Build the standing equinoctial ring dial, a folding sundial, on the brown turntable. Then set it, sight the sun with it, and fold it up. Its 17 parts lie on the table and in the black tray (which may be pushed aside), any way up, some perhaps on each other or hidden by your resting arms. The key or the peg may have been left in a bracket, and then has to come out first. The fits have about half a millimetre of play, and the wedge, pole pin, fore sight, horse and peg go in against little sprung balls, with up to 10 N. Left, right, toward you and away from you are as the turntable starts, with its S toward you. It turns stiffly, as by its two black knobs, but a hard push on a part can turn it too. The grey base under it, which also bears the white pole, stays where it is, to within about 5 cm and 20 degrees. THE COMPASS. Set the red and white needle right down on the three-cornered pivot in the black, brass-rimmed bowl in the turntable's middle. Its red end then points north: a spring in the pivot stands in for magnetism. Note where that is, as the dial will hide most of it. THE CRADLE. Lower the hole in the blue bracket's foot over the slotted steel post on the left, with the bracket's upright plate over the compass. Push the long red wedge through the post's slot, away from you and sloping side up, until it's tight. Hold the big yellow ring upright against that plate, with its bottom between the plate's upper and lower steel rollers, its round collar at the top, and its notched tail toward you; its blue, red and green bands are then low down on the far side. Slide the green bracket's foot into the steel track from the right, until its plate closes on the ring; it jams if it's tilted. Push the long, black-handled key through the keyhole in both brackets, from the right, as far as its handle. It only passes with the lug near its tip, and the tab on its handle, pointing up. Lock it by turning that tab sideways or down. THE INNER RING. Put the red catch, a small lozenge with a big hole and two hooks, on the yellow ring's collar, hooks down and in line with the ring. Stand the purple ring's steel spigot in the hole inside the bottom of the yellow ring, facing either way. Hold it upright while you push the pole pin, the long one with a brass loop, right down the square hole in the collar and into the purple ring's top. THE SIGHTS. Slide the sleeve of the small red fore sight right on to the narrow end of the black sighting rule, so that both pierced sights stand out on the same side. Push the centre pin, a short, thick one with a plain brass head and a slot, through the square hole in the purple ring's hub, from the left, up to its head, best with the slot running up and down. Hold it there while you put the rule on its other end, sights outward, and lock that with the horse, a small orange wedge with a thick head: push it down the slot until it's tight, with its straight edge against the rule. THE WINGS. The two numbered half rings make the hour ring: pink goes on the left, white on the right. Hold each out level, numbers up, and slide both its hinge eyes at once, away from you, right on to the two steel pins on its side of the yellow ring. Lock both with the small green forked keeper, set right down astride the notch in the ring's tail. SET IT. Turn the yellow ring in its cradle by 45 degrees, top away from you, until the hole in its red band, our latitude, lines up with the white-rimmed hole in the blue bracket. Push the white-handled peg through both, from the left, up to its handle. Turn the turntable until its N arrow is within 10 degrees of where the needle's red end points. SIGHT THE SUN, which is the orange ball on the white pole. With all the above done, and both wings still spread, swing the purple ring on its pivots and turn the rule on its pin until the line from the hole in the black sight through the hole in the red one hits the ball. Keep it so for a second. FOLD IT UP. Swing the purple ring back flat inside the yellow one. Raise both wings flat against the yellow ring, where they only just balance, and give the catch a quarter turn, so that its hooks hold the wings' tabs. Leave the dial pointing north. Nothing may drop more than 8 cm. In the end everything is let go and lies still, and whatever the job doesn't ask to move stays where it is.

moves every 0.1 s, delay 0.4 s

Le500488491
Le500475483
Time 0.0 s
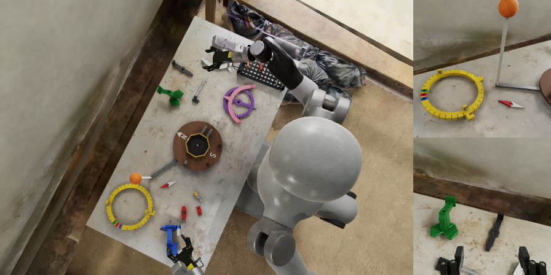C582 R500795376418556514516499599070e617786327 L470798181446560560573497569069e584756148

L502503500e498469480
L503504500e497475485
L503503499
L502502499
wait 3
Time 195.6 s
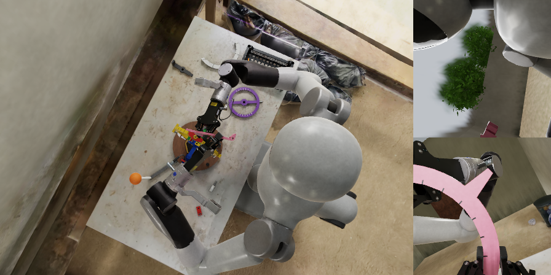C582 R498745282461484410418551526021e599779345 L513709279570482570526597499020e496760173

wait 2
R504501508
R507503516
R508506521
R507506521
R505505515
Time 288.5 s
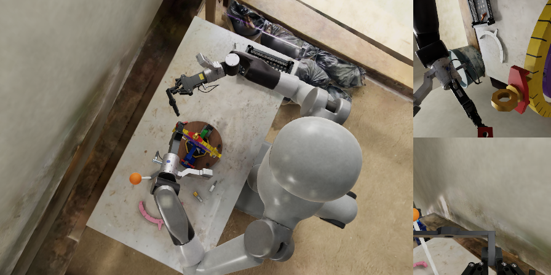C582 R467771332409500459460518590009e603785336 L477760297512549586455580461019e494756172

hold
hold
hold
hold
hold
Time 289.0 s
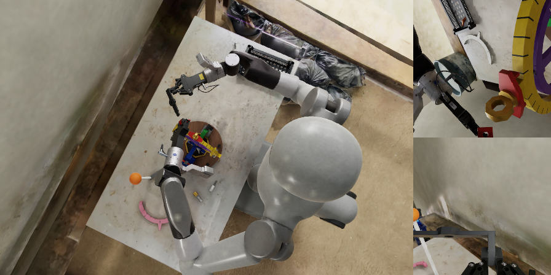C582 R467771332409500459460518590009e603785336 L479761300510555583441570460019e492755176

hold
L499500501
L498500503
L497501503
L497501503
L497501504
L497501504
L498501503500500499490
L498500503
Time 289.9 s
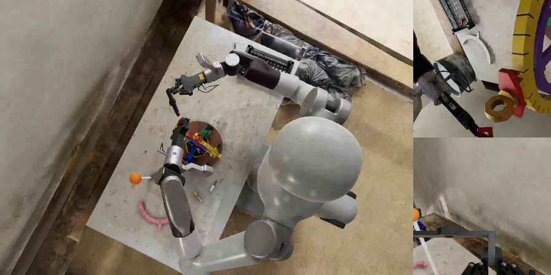C582 R467771332409500459460518590009e603785336 L479762301509556583441570460019e491755177

L498500503
L498500503
L498500502
hold
hold
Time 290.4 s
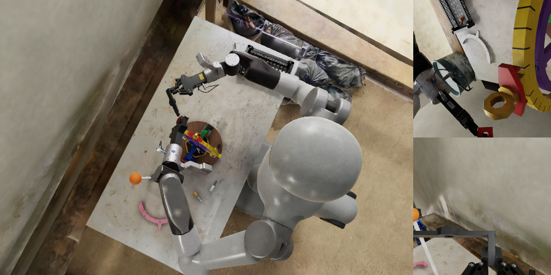C582 R467771332409500459460518590009e603785336 L478762303510556582441570460019e491755179

hold
L499500502501500499490
L498501504
L498501504
L500501502
L499500502
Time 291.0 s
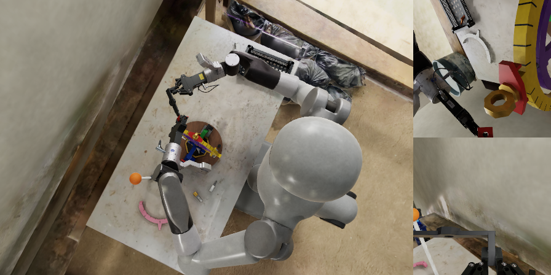C582 R467771332409500459460518590009e603785336 L477762303510555583441570460019e491755180

L498501503
L498501504
L499500502
hold
hold
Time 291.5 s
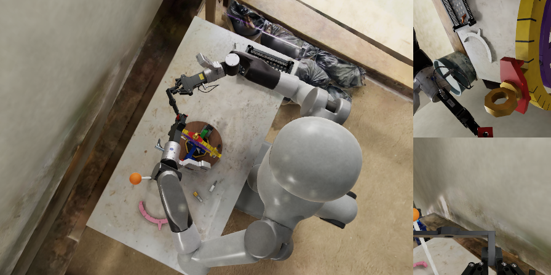C582 R467771332409500459460518590009e603785336 L476762305510555583442571460019e490756181

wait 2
L499500502
L498501503
L498501504
L498501504
L498501504
L498501503
L498501503
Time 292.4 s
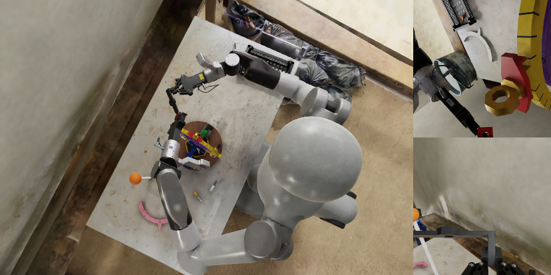C582 R467771332409500459460518590009e603785336 L476762306510555583442571460019e490756183

L498501504
L498501504
L499501502
hold
R500500498
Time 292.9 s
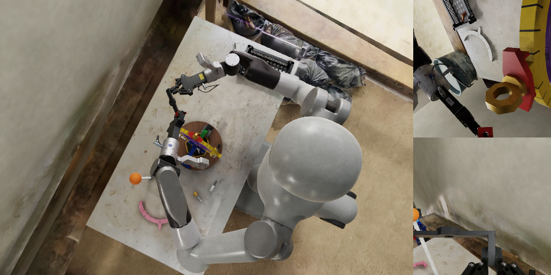C582 R467771332409500459460518590009e603785336 L475763308510555583442571460019e490756184

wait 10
L499500501500500499517
L499500501500500499517
L500500500501500500514
R499499505
R499499504
R499500503
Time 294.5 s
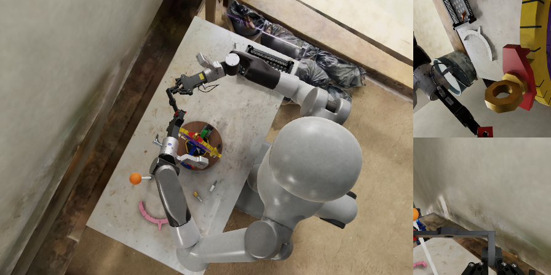C582 R467771331409500459460518590009e603785336 L475763309511555583442571460026e489756185

R499500503
R499500503 L499494493
R500500503 L498490486
R500500503 L496488478498500500500
R500500503 L496487475496500500500
R499500502 L497503466489502502493
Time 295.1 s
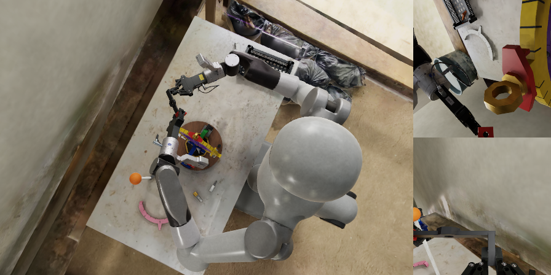C582 R467771331409500459459518590009e603785336 L475763309511554583442572461035e490756184

R499500502 L499519458483503502493
L501534456481503502495
L503542456480503502500
L505548458480504501500
L505548460480504501500
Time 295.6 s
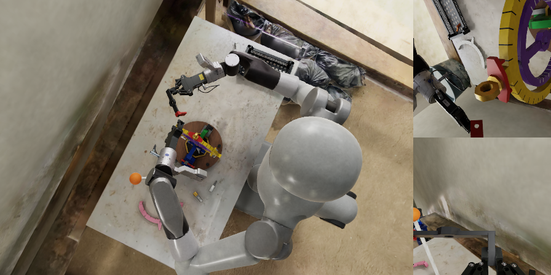C582 R467771331409500459460518590009e603785336 L474761295513563576441567454031e489750176

L505549462480504500500e497484493
L505550463480504500500e496484496
L503550462480504502500
L505551463480505501500
L505552464480504501500
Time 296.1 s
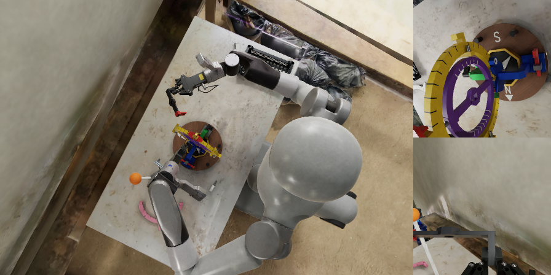C582 R467771331409500459460518590009e603785336 L477784273515586548436546438029e489744169

L506552466481504500500
L507552466482505500500e496502511
L507553466482505501500e495503513
L505546469484504501500
L505540473486503500500
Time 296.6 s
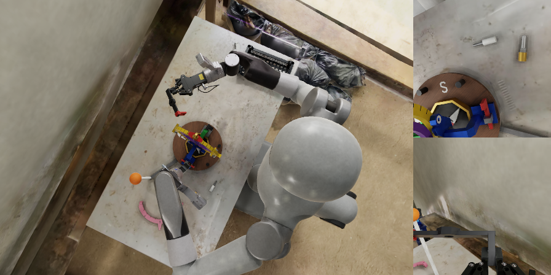C582 R467771332409500459460518590009e603785336 L478810254515598514431520431029e488742170

L504530479489502500500
L503522485492502500500e495497512
L501513491495502500500e493491511
L498506494496501501500
L499503497
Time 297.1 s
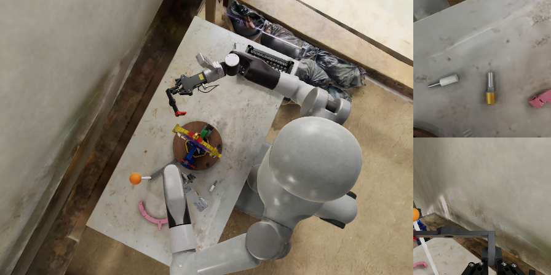C582 R467771332409500459460518590009e603785336 L481834239514598485426500433029e486745176

hold
hold
hold
L502507494500500500500
L504513489502499500500
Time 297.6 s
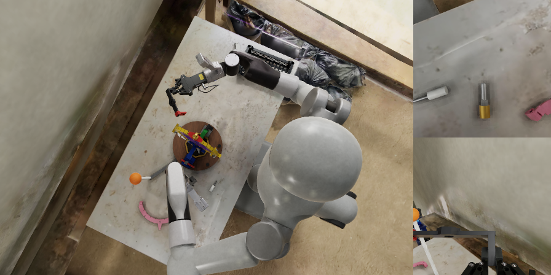C582 R467771332409500459460518590009e603785336 L482839235514597478425496434029e485744179

L510518485503499497500
L514520484503500495500e503499489
L511519488501501496500e499497498
L503517491
L503516496
L505515497
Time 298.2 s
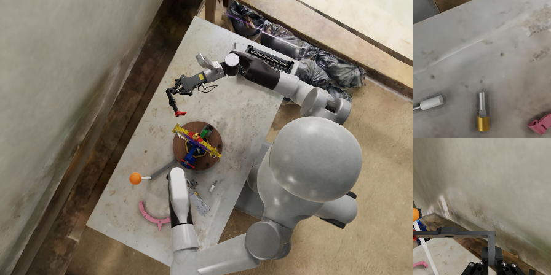C582 R467771332409500459460518590009e603785336 L484845231516597481425499434029e487746176

L504511498
L502508499e496496505
L501504500500500500471e495494505
L497500499500500501471
L499499500500500500483
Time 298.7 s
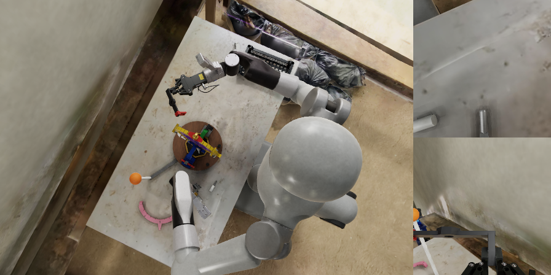C582 R467771332409500459460518590009e603785336 L487853227517597481424501435029e488748176

L500499500500500500483
L500499500500500500483
hold
hold
hold
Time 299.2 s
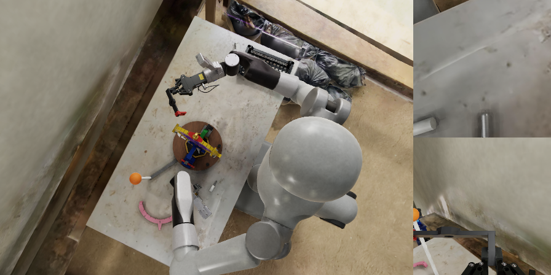C582 R467771332409500459460518590009e602785336 L487855227518597481425501434017e487746177

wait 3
R501499494502497497493 L500491500
R501497487504495494493 L500483500
R498493481507492489493 L498476501
R495493478508490484493 L499472501
R493490480510488482493 L498472504507495501490
R493489481511486480493 L498474507513490502490e508480469
R494490486512485481493 L497474514518484502490e515482462
R496489487511485483493 L497474521521481502490
R499491487511485484493 L497478524522479502490
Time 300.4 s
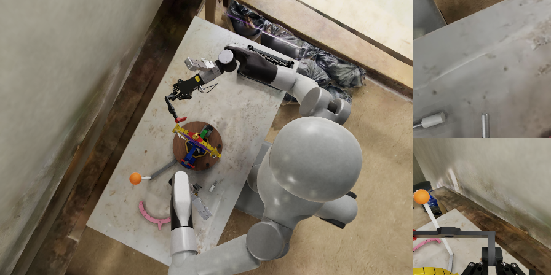C582 R466771324417523449453520586009e595779344 L488844228518597483426502433017e487741172

R502491485511484485493 L498481524522479502490
R505491484511485487493 L498483522522479502490
R506491483511485488493 L498484521522480503490
R509492479510485489493e471448506 L499486520522480503490
R510492477510485491493e474449501 L500487519522481502490
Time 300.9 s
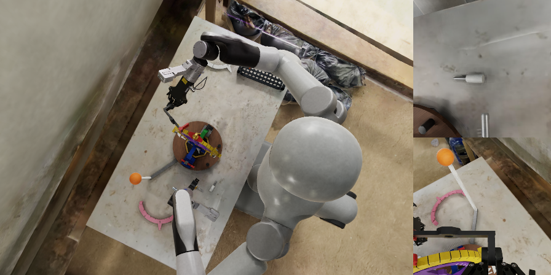C582 R466769313449558437437525574009e574759358 L487832239513596524449527418017e495734155

R512492476511486492493 L500489517522481502490
R512491472511487493493 L501491515522481503490
R508492475508490494493 L502492514522482503490
R505494481505493495493e485469490 L502492513523482502490
R503497490503496497493 L502492514523483501490
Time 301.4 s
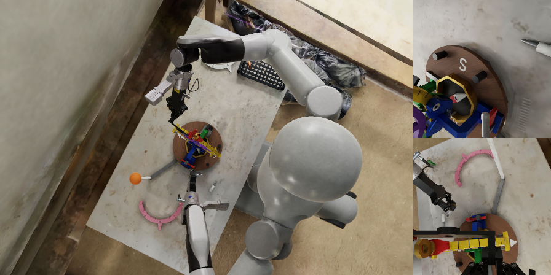C582 R471766302481577439424528559009e559736361 L484822251491577563478561424017e505731144

R501498495503498499493 L501494513523483502490e505533508
R501500497 L500492513523483503490e508540511
Re500486500 L500491513524483502490
Re502484501 L498488516522486501490
R500500505 L497486518520487501490
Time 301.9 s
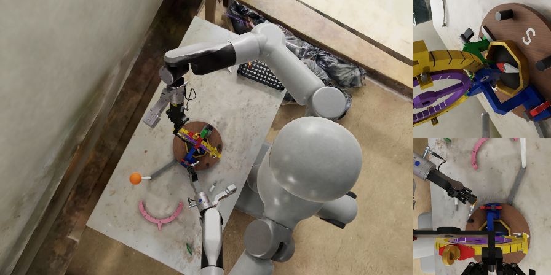C582 R475763293495584446419529551009e550722356 L482815259461542582495588453017e508738144

R500500503 L497487516515490502490
L500491514510493501490
Re502487500 L498493508506495501490
Re502484500 L499495505504497500490
R499500505 L499498502
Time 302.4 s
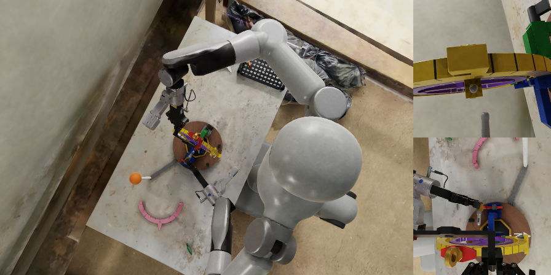C582 R475763292496584446419529551009e550717356 L480808267438507578499599490017e512757151

R500500503 L499499501
R501501502
R501501502
hold
hold
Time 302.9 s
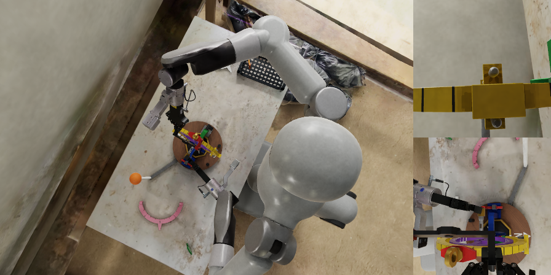C582 R475763291496584446419529551009e550713356 L480806270433501574500600498017e514764155

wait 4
L501499502
L502499503
L503500504
L503500504
L503501504
L503501504
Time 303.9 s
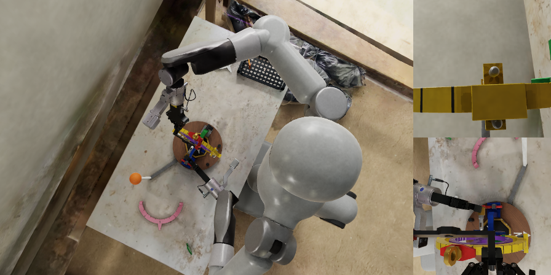C582 R475763292496584446419529551009e551713356 L479805270432501574499600498017e514764156

L504501504
L504500504
L503501504
L503500504
L503501503
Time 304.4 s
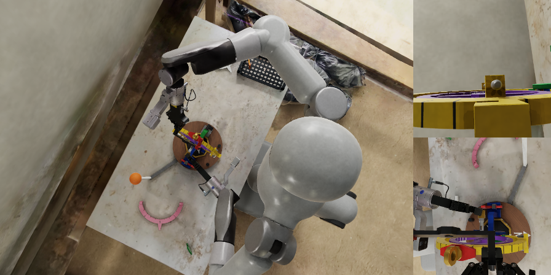C582 R475763292496584446419529551009e551713356 L480805272432500574499600499017e514765157

L502501502
hold
hold
hold
hold
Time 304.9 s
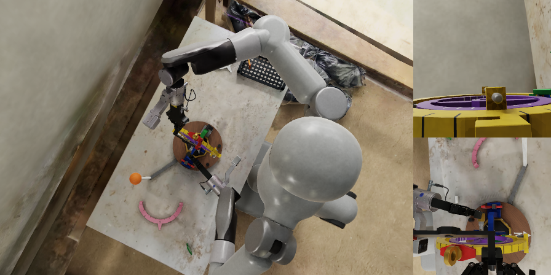C582 R475763292496584446419529551009e551713356 L481805273432500574499600499017e514766158

hold
L501500501
L502500502
L503500503
L502500503
L502500503501499500490
L502500503
L502500503
L501500502
hold
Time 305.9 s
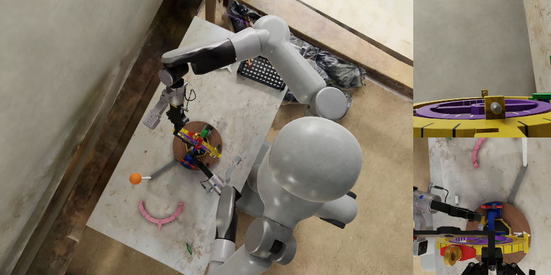C582 R475763292496584446419529551009e551713356 L482805275432500574499600498017e514767159

hold
hold
hold
L501500502
L503500504
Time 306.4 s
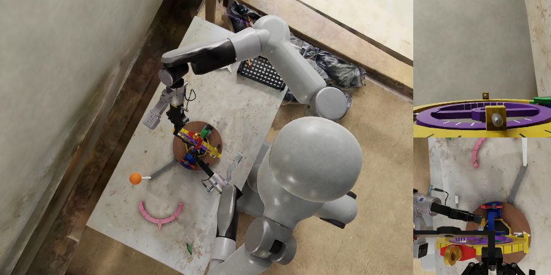C582 R475763292496584446419529551009e551713356 L483805276432500573499600499017e515769160

L504500506
L504500506
L502500504
L502500503
L502500504
L503500504
L502499504e506504500
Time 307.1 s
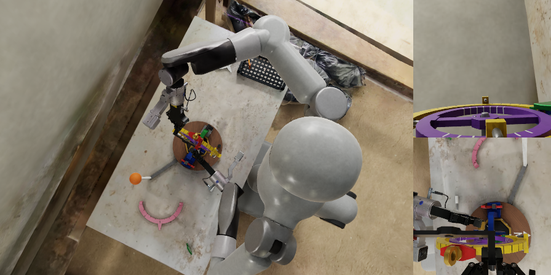C582 R475763292496584446419529551009e551713356 L484805278432500573499600499017e515770162

L502500504e507504500
L502500502
L501500502
L501500503
L502500503
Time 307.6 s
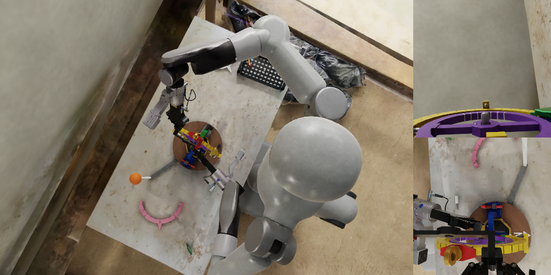C582 R475763292496584446419529551009e551713356 L486805280432500573499600499017e516771163

L502500503
L502500503
L502500503
L502500503e507504500
L503500504e508505500
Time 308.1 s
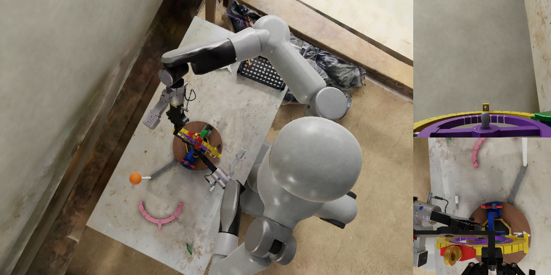C582 R475763292496584446419529551009e551713356 L486805281432500573499600499017e517772164

L501500502
hold
hold
hold
hold
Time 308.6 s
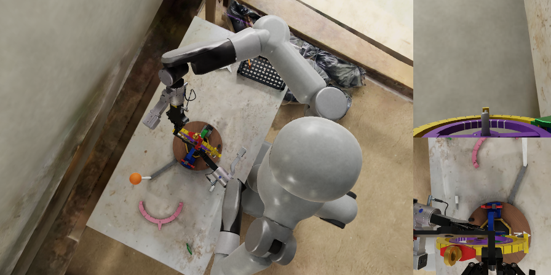C582 R475763292496584446419529551009e551714357 L487805283432500573499600499017e519774164

R494501508497502502493
R488501515494505504493
R481505533490510507493
R477508544488512510493e525518520
R484518556491515509493e532520522
R492526559494515508493
R504535553497512508493
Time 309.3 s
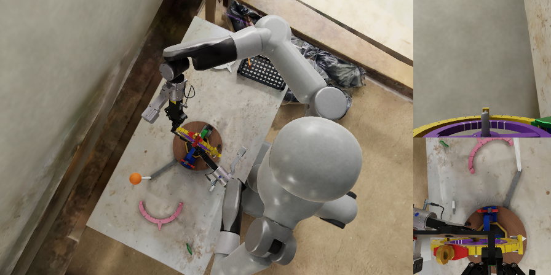C582 R472763296490580442420528552009e554716359 L487805283432500573499600499017e519774164

R513542548501510507493
R524547532504505508493
R530551519507501509493
R535550494509495509493
R537547476509491509493
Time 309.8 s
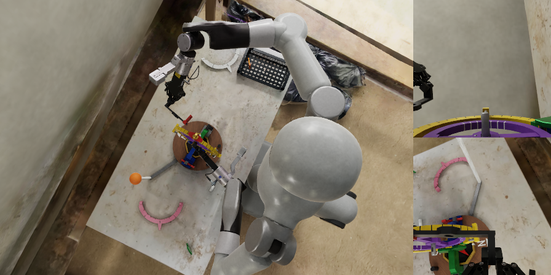C582 R467775322462569438428520567009e570727369 L487805283432500573499600499017e519774164

R534535464507488509493e525516501
R531526463505489508493e520515499
R522516469503492507493
R516512478502494504493
R509507487501496503493
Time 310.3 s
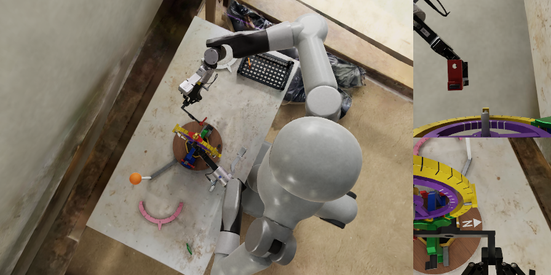C582 R481798323453569446422496563009e588734373 L487805283432500573499600499017e519774164

R506504492
R503502497
R501502499
hold
hold
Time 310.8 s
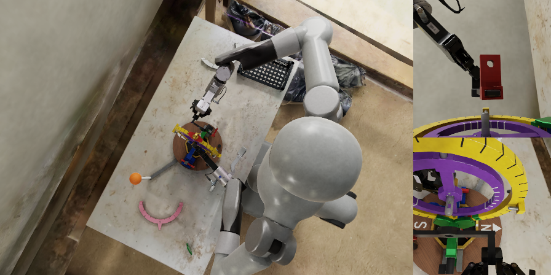C582 R490804311453567443416486553009e594738373 L487805283432500573499600499017e519774164

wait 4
R498500498
R496500495501500500493
R496499493
R496498494
R496498494501499499493
R496498494
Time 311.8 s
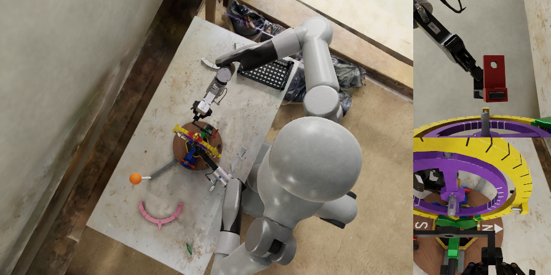C582 R490805310453568443416485553009e594738372 L487805283432500573499600499017e519774164

R497497496
R498498499
R499499500
hold
hold
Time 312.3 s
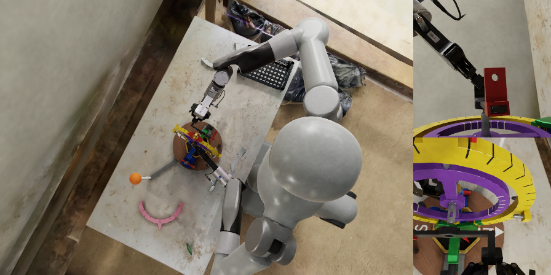C582 R488805307454569444416486552009e591739372 L487805283432500573499600499017e519774164

hold
hold
hold
hold
R499499500
R499498499
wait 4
R499500497
R497499495
R496499494
R496499494
R497500497
hold
hold
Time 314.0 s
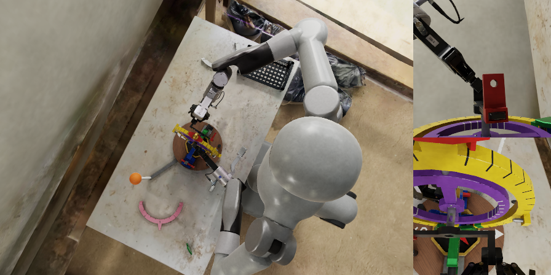C582 R487804306454569444416486552009e590739372 L487805283432500573499600499017e519774164

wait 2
R499500498
R497500496
R496500494
R496500494
R496500494
R496500494
